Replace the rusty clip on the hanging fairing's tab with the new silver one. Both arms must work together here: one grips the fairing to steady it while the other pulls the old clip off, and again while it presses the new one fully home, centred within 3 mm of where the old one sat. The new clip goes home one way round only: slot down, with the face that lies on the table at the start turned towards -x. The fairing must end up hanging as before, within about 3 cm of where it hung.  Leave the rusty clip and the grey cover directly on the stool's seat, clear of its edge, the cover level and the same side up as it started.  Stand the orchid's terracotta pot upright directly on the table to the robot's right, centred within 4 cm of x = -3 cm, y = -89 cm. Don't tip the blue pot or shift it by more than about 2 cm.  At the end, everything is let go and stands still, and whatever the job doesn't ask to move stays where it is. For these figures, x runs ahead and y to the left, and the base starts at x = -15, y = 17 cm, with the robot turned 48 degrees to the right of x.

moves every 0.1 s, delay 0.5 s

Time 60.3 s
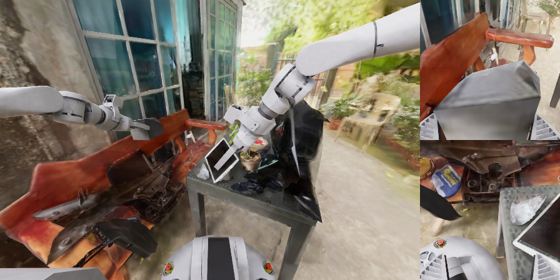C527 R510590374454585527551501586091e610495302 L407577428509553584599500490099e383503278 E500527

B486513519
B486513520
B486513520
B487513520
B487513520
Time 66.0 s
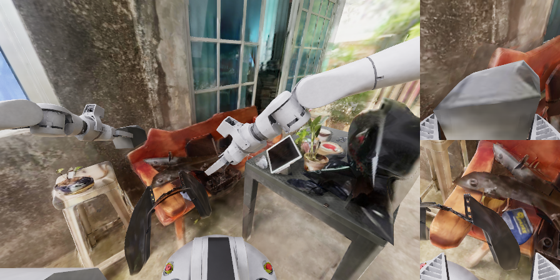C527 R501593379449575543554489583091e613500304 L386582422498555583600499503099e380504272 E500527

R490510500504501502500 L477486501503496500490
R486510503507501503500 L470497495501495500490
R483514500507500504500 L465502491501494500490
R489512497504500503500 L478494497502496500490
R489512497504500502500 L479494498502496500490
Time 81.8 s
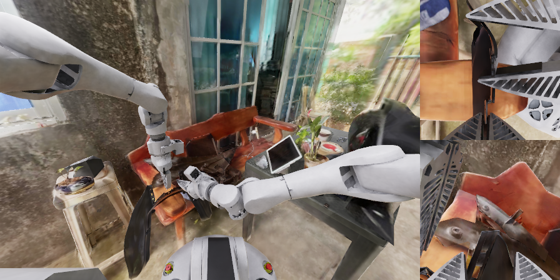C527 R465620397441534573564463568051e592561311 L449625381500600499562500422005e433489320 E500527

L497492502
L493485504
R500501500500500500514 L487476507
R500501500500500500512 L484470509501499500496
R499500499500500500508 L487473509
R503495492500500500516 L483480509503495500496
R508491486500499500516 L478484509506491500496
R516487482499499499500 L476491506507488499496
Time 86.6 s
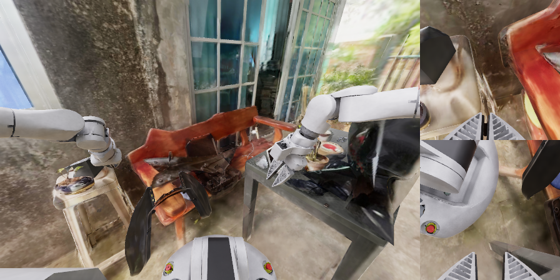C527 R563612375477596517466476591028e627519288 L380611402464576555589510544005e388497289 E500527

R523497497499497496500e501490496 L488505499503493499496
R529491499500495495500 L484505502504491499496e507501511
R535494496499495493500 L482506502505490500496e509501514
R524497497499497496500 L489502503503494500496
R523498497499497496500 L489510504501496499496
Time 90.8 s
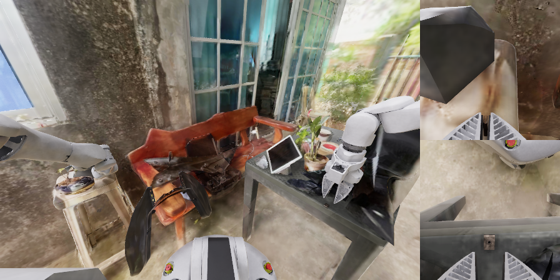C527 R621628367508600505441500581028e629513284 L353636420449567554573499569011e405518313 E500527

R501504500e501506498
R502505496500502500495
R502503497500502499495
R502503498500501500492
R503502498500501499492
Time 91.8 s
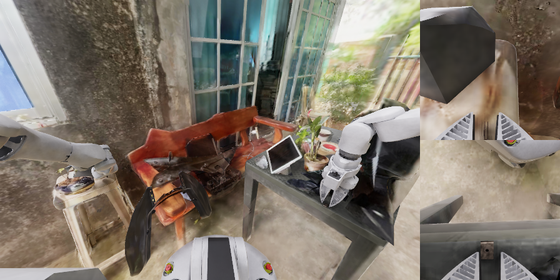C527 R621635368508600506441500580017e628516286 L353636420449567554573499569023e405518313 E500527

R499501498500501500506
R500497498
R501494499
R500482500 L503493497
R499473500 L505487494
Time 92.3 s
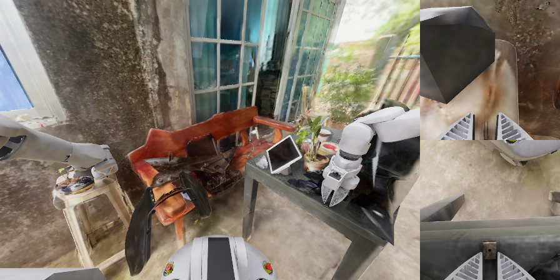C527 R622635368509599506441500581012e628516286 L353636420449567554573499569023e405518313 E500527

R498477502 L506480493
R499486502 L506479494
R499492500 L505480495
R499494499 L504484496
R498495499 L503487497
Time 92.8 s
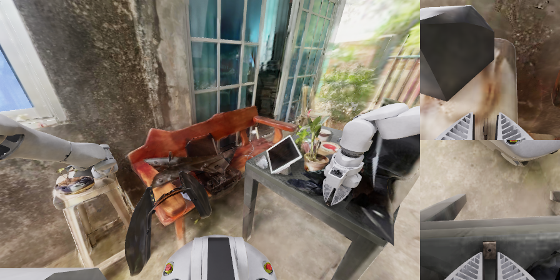C527 R622631367509599505442501581012e629515284 L354635419450568554573500569023e404516312 E500527

R498497499 L501491498
R499499499 L500493498
Re499494501 L501493498
Re499494502 L501493498
R499496503 L501493498
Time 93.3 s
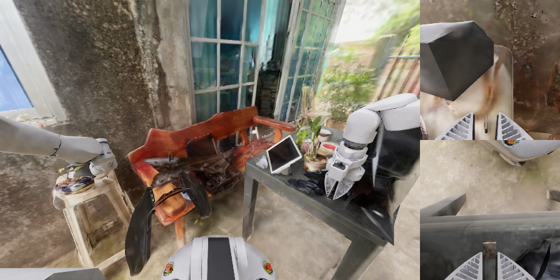C527 R622625368509599506442500581012e629514283 L357627415450568554573499569023e400510308 E500527

R499498502 L501493498
R499499501 L501494498
L500496499
L499498500
L498499500
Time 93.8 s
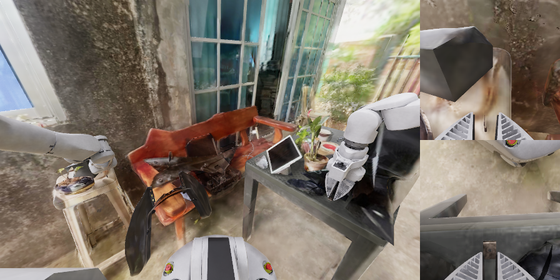C527 R622625367509599505442501581012e629512283 L358624414450568554573499569023e398507306 E500527

hold
hold
hold
R500495500 L501490498
R500491500 L503481496
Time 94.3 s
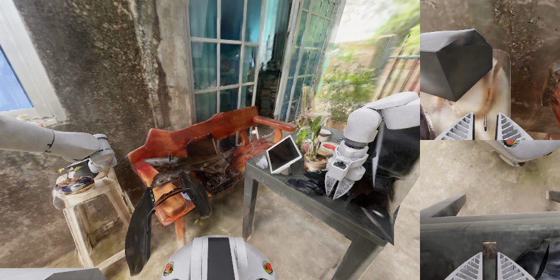C527 R622624367509599506442500581012e629512283 L359622414450567554573499569023e397506305 E500527

R500486500 L506471496
R500484499 L507466495
R500482500 L508463496
R498480501 L509462502502504504500
R496478502 L509461507503507507500
R488480506501499502500 L509468515503510510496
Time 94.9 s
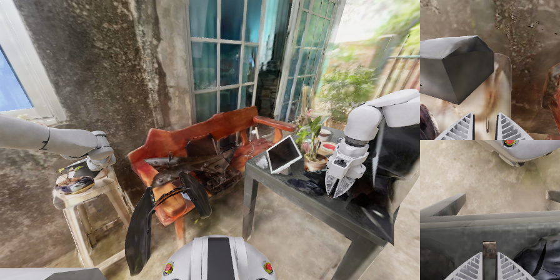C527 R621623368509599506442500581012e629511283 L359619413449567554572500569023e396504303 E500527

R482483510501498502500 L508473521504512513500
R479485511501498502500e495486509 L509477522504513515495
R478487511e494486509 L510477523504513514500
R479487512501499501500 L514478522504513514500
R478488512502499501500 L517478520504513514500
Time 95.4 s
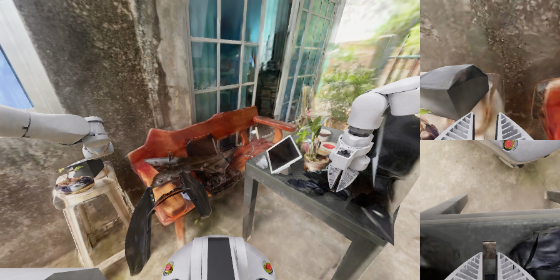C527 R620613367508600505442500582012e629509282 L362600413448562559577504564023e393496296 E500527

R478491509501499501500 L524479518504513514500e498505501
R477490509501499502500 L528478516504513514500e496507499
R487494506e494489506 L515495504501506508500
R487495505e494487507 L515495504501506508500
R482490509501499500500 L525485511502511513500
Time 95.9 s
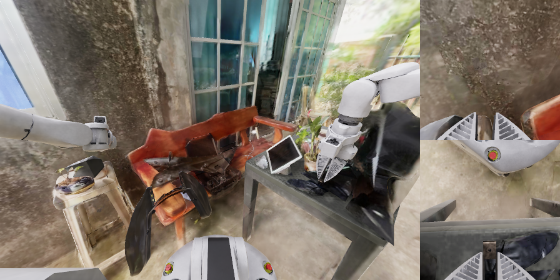C527 R609606373504600508440496580012e627504286 L366588423449543574586522546017e395494297 E500527

R486493508 L518489508501508508500e495506497
R486495507501499501500 L520488507502507508500e492509495
R481494508501499502500 L523493503502509512500
R486495506 L518498502501507508500
R487496504e494489505 L522495501501507507500
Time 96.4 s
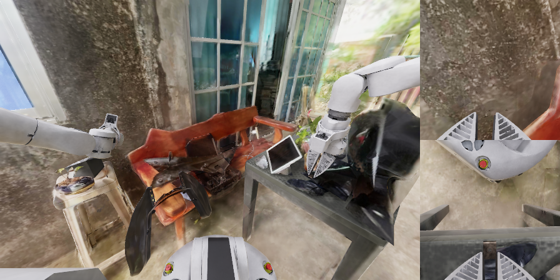C527 R599602376502600508439494579012e624499289 L376579429456528585587539532017e394496298 E500527

R482495506501500501500e492487506 L531491501502509510500e496507497
R486494507 L529491501502508509500e494509496
R486494506501499501500 L524499497501507509500
R482494506 L530496498502509511500
R483495505 L529495499502508510500
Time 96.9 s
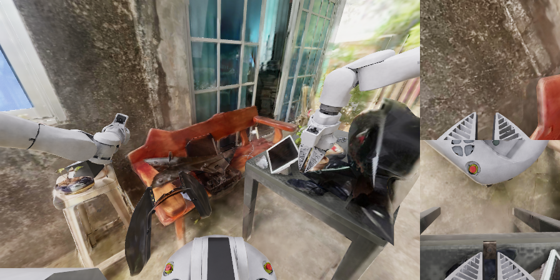C527 R591599379499600510438492578012e622497292 L387573432465518592583552522017e394497298 E500527

R484497504501500501500 L530493499502508509500e495508497
R482496505 L534493498502509511500e493511495
R483496505501499501500e492491506 L525503494501507509500
R484497505e492491506 L528504493501507509500
R485496504501499501500 L533500492502508510500
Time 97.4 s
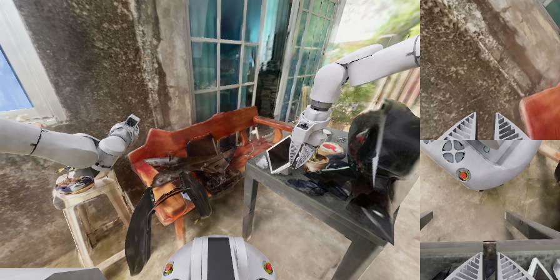C527 R583596381497599511437490577012e619493294 L402568433477508597575565512017e393499297 E500527

R483495506 L536500491502508510500e496509497
R482496504501499501500 L536499491502508510500e493511495
R482497504 L531510487500507510500
R482498503500499501500 L533506488501508510500
R489499503 L521502493501505506500e496507497
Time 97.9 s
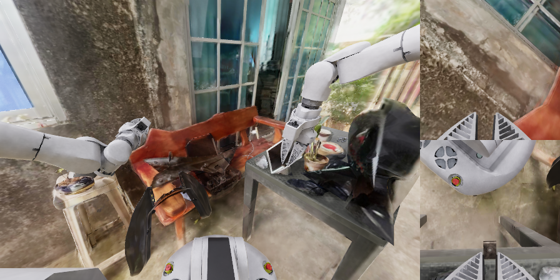C527 R574594383495599512436487576012e616490297 L418564431491501600564577505017e392502297 E500527

R489499503501500501500 L521500494501505506500e495509495
R485498503e493493503 L526508488500506508500
R482497503501500502500e492493505 L533506487501508509500
R491498503 L522503493501505506500
R491498503 L521503492501505506500e496510497
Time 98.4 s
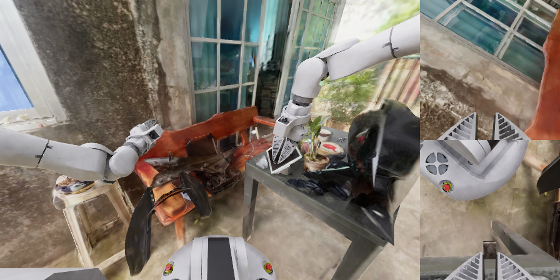C527 R566592384493599513435485575012e613489299 L435563427506496600550587501017e391504297 E500527

R486497503501499500500 L528505486502507508500e494513496
R482497504 L527515482501507509500
R489500502 L518511489500504506500
R489500502500500501500 L520508489500504506500
R485499502500500502500 L528508484501507508500e498510499
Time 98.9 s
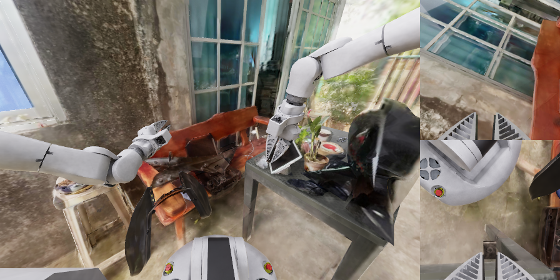C527 R559591385491599514435483574012e611487301 L448563422517494598539592499017e391506297 E500527

R482499503501499502500 L532508482502508509500e497512499
R489500502 L516512488500504505500
R488501501 L518511488500504506500
R484500502501500501500 L527509484502506508500
R481500501 L532509482502508509500e502507504
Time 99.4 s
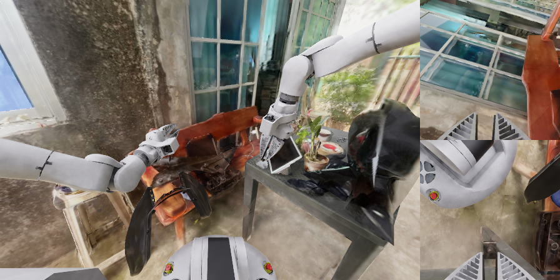C527 R553590386489598515434482573012e608486303 L461565416528494596526596498017e390509297 E500527

R488500500 L521506488501505506500e499508500
R488500501500499501500 L516512487500504506500
R484500502 L523513482502506508500
R481500502501499502500 L528513479502507509500
R488501502 L519508487501505506500e501505502
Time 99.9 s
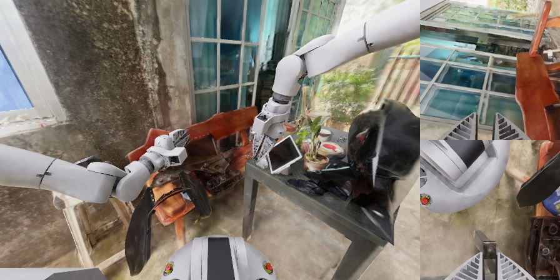C527 R545589387487598516434479572012e606485304 L474569408540496592513599499017e391511298 E500527

R488501500 L517509486501505506500e500506500
R484500500 L518517480501506507500
R482501500501499501500 L523519477501507508500
R488502501e499505504 L516511485501504506500
R488502500e499506504 L516510485501504506500
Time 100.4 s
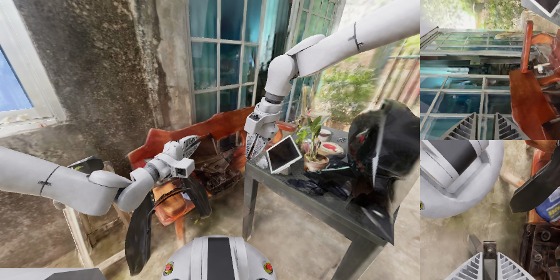C527 R538589387485597517433477571012e603485306 L485573400549498587501600502017e392513301 E500527

R487503500500500501500 L521514480502506508500
R485503500 L524515477502508509500
R489502500500499501500 L516510485501505506500e504503505
R489502500 L515507490501504504500e504505505
R487501501501500501500 L515511490501504505500
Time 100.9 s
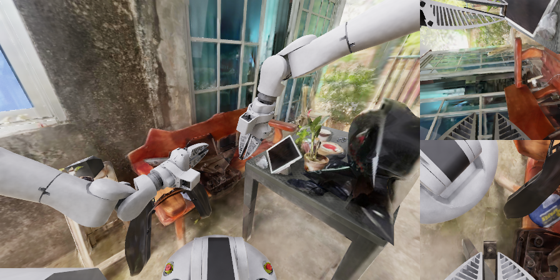C527 R531588387483597518433475570012e601485308 L494579391557502582490599504017e394514303 E500527

R487501501 L515511490501504505500
R490501500500500501500 L512509492501503504500
R492501500 L510508494501502503500
R494501500 L508507495500502503500
R494501501501500501500 L507505498
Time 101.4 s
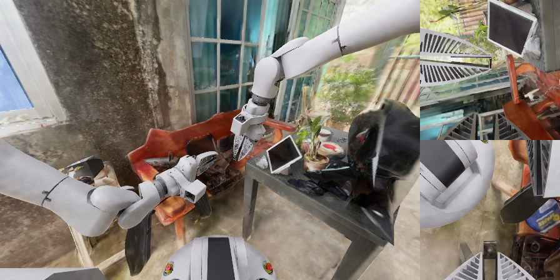C527 R525589387482597518433474570012e599486310 L504584383565507576479597509017e397515307 E500527

R494500501 L506503501e501504502
R495500500 L506503502e502505502
R495500501 L504505503500500502500
R494501500 L505505503
R495501501 L503503503
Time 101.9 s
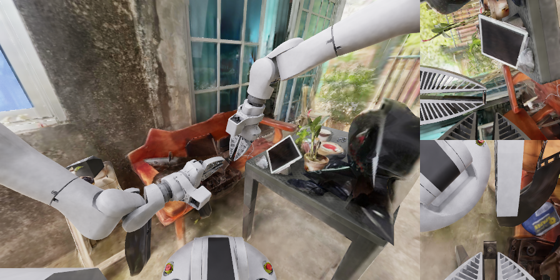C527 R521589387481596518433473569012e597486311 L509588379568510573474596511017e401515310 E500527

R497500501 L500503502
L499503502
L499502502
L498503502
L498503502
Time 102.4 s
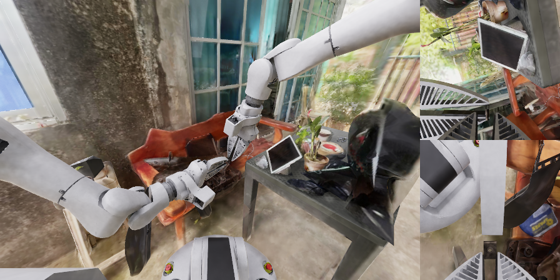C527 R520589387480596519433473569012e597486311 L512588380569510572473595513017e403516312 E500527

L499502501
hold
hold
hold
hold
L502500503
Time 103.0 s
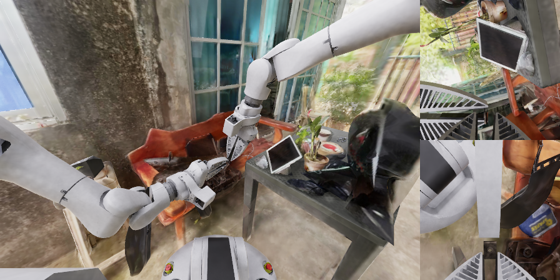C527 R519589387480596519433472569012e596486312 L513589380569511572473595512017e404516312 E500527

L504501505
L503501503
L503502502500501500500
L505502504
L506502504
L504501502
L504501501
L504501502
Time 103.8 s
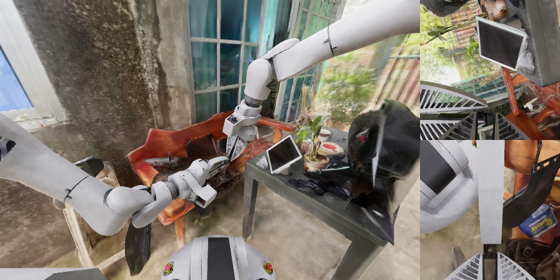C527 R519589387480596519433472569012e596486312 L513589382568511572472595512017e404516313 E500527

L503502501
L501502499
L501501499499501500495
L501501499499501500495
L500500500500500500493
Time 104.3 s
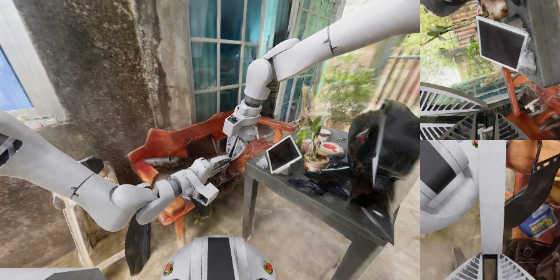C527 R519589387480596519433472569012e596486312 L515589384569510572472595513017e406517314 E500527

L499501500500500500495
hold
hold
hold
hold
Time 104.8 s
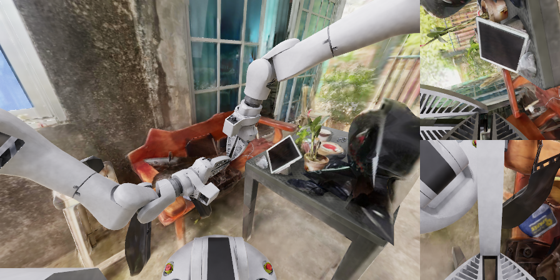C527 R519589387480596519433472569012e596486312 L516589384569511572473595512009e406517314 E500527

L500501500500500500496
hold
hold
L500500500500500500505
hold
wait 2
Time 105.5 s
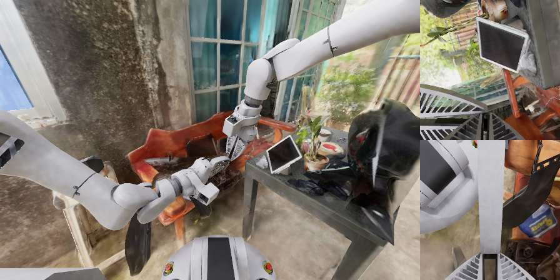C527 R519589387480596519433472569012e596486312 L516589384569510572473595513004e406517314 E500527

hold
hold
R500500500500499500516
R500500500500499500515
R500500500500499500509 L500499500500500500505
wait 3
R504499503 L500499500500500500505
R508496506 L498499500499499500500
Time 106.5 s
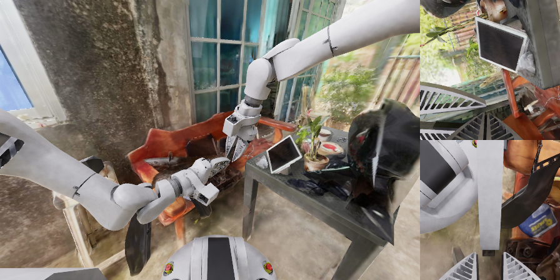C527 R519589387480596519433472569025e596486312 L516590384569511572473595512000e406517314 E500527

R509496508500502502500 L487501498495495499500
R507497509500504504500 L476502497491492499500
R498503505500506507508 L467502496488489499500
R487508500500508510508 L463499497487487498500
R491508498500507507505 L475497499492491498500
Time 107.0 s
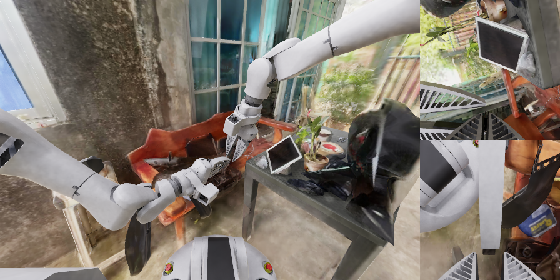C527 R519589387480596519433472568026e596486312 L516589384569511572473595512003e406517314 E500527

R491508497500507507508 L475497498492491499500
R485509497500509510507 L467502496488489499505
R491509497499507507500 L476498498492492499500
R490509497499507507507 L476496499492491499500
R484509498500509509507 L467501496488488499500
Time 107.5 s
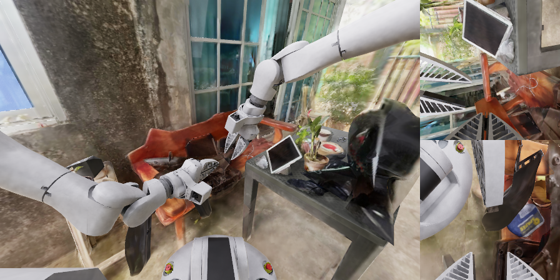C527 R518588390471593522441465573033e601489310 L503591381558523578474596491004e397513306 E500527

R489508497499507507500 L475498498492492498500
R489508497499507507507e508514500 L475496499492491498500
R484508498500509510506 L469499497489489498500
R490509497499506507500 L477497499493492499500
R489509497499506507507 L475496499492491499500
